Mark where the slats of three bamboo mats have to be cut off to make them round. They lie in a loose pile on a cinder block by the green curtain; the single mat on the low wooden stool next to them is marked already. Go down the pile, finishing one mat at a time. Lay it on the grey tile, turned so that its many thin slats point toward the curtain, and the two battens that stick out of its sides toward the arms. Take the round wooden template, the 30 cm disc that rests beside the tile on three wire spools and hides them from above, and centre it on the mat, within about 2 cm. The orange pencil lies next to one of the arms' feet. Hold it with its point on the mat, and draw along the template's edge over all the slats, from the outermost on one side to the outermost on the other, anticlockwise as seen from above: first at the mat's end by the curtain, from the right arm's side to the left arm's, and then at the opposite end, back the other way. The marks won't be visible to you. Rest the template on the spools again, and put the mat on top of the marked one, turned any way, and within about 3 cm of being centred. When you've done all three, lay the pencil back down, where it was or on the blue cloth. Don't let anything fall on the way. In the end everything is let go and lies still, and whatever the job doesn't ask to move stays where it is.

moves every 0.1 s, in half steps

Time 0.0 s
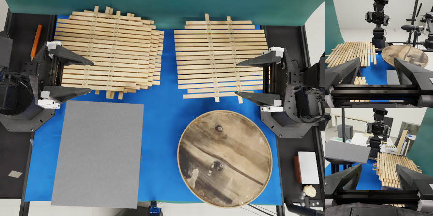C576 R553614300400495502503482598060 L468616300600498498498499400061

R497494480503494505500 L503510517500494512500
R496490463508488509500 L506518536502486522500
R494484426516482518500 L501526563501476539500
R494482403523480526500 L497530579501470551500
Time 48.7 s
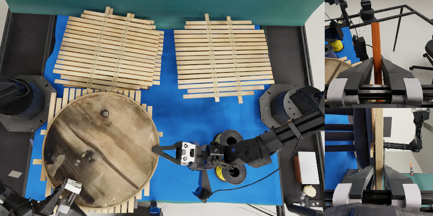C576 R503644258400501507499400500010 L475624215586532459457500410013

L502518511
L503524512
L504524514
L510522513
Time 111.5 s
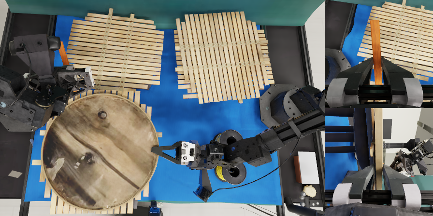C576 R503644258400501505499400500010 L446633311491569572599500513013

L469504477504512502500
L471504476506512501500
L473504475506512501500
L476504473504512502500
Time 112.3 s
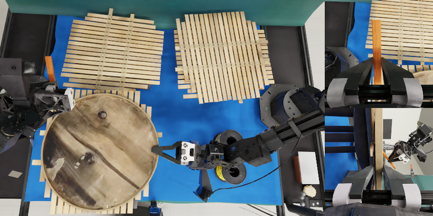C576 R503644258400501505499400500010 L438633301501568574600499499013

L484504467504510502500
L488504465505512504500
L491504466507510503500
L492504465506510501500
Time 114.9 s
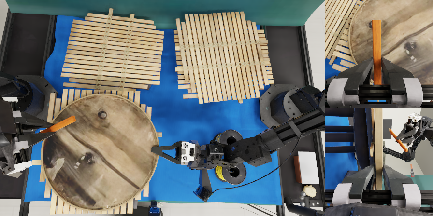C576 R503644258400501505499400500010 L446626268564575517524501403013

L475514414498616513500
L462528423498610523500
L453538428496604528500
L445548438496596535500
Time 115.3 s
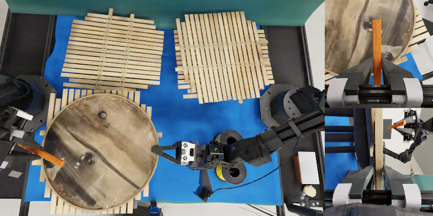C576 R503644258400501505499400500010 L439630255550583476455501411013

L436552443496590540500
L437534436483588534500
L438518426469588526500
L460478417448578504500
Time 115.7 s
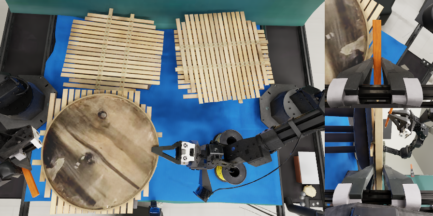C576 R503644258400501505499400500010 L429635244514585450413487453013

L481446413431568487500
L509424426427548473500
L525416442431530468500
L532440464445514473500
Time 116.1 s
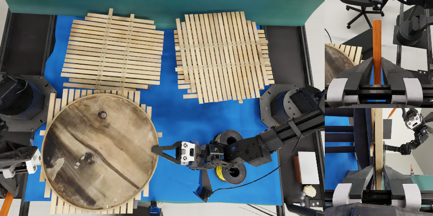C576 R503644258400501505499400500010 L429623232505559419401495490013

L531464478459504479500
L524498490476498491500
L518522496488496500500
L514534500493496504500
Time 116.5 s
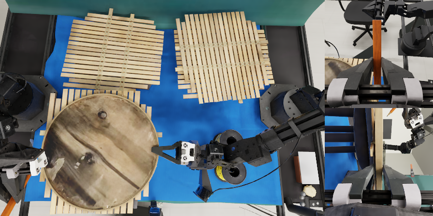C576 R503644258400501505499400500010 L433622230507547412400502493013

L513536502495496503500
L511524503496494505500
L507512500498494504500
L507504500
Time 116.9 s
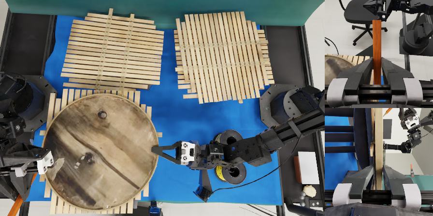C576 R503644258400501505499400500010 L434626230508547412400502492013

L504502500
L504504500
L504502500
hold
hold
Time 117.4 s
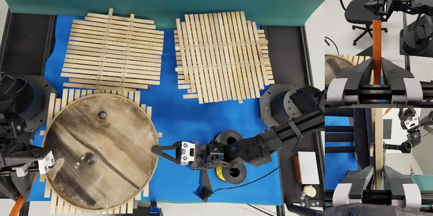C576 R503644258400501505499400500010 L434626230508546412400500491013

hold
hold
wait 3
L502508499
L504520500
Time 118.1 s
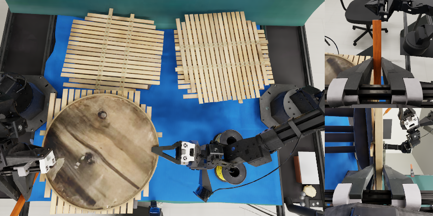C576 R503644258400501505499400500010 L435627230509546412400501490013

L504524500
L505522497
L503516493
L502514492
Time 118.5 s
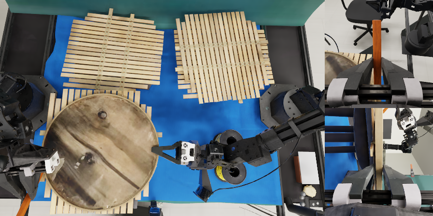C576 R503644258400501505499400500010 L436630230510546412401501489013

L499510494
L495508496
L493506497
L494504499
L494504499
L493504497
L494504499
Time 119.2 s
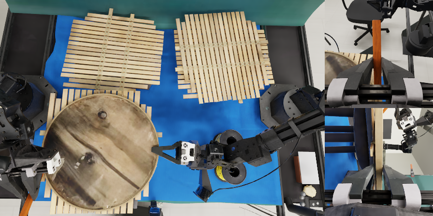C576 R503644258400501505499400500010 L436631229510546412401500489013

L494504499
hold
hold
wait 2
L505500490
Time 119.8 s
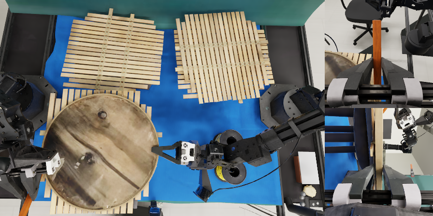C576 R503644258400501505499400500010 L436631229509546412401500490013

L510500478
L514496470
L518490468496496498500
L522484467495496496500
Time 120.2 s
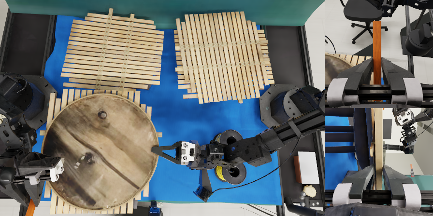C576 R503644258400501505499400500010 L437634225509548412401499490013

L522482467495496496500
L524482466495496496500
L524480466495496496500
L527478467495496496500
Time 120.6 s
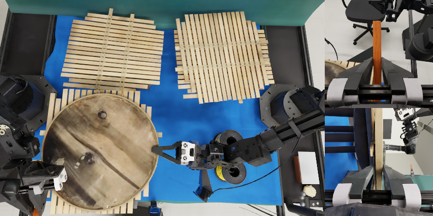C576 R503644258400501505499400500010 L440634220510547413401499488013

L528478469495496496500
L528478469493496497500
L529480470495496496500
L529478470495496496500
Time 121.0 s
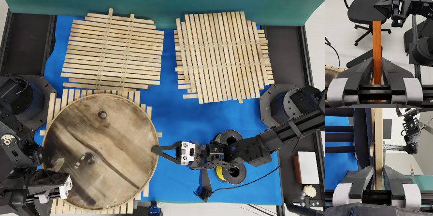C576 R503644258400501505499400500010 L443634216511547413401498486013

L530478472495496496500
L533478473494496494500
L534478474494496494500
L534478474495496496500
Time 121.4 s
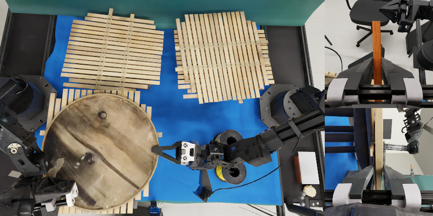C576 R503644258400501505499400500010 L447634212513547413401499485013

L534476474495496496500
L535476476493496497500
L535476476493496497500
L537476480494496494500
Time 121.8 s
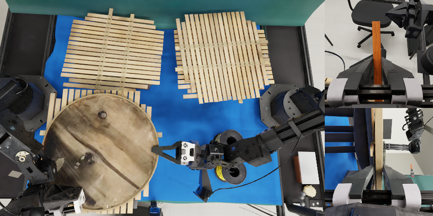C576 R503644258400501505499400500010 L452634208514546412401498483013

L537476480494496494500
L538476481494494494500
L539476483495494496500
L543476485495494496500
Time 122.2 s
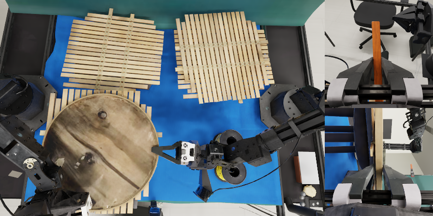C576 R503644258400501505499400500010 L456635205515546412402498482013

L543476485495496496500
L545476489494494494500
L546474490494494494500
L547474492495494496500
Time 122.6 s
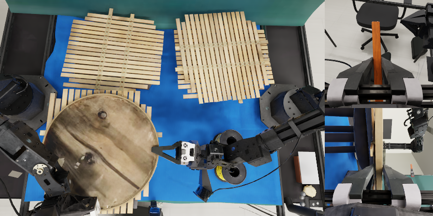C576 R503644258400501505499400500010 L461635202517546413402498481013

L545474493495494496500
L534474498495496496500
L523472500495496496500
L517472501497496495500
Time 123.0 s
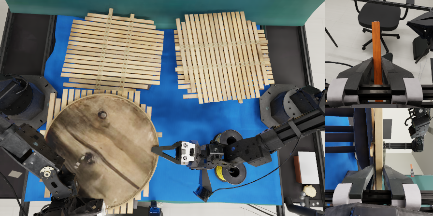C576 R503644258400501505499400500010 L464635202517546413402498480013

L517472504497496495500
L515472502494496494500
L515472502494498494500
L513476502497498495500
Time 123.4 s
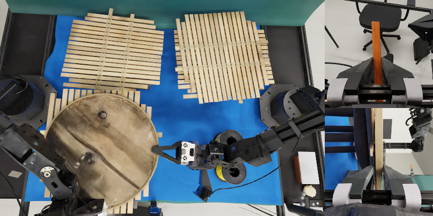C576 R503644258400501505499400501010 L465634201518545412402499479013

L508482502
L505488504
L503490505
L503492505
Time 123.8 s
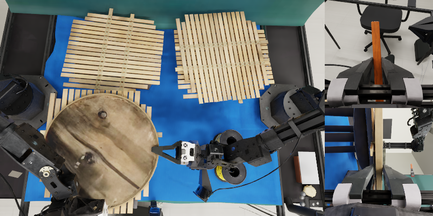C576 R503644258400501505499400501010 L466632201519544412402500479013

L502496503
hold
L495500496
L494500494
L494500494
L494500494
L495502496
L495500496
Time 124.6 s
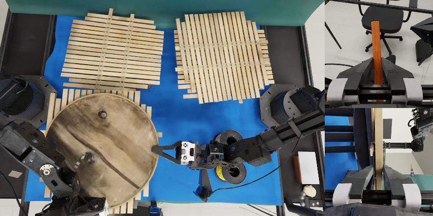C576 R503644258400501505499400501010 L467632202520544412402500478013

hold
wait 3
L498482497
L497464492
L497478495513490506500
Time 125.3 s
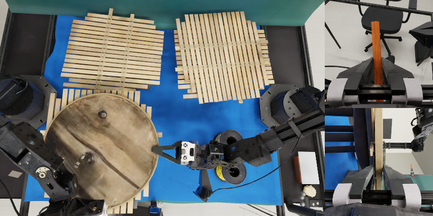C576 R503644258400501505499400501010 L467629202520544413403499478013

L498500501527480514500
L514506508530464510500
L530502510527454502500
L537486515517450489500
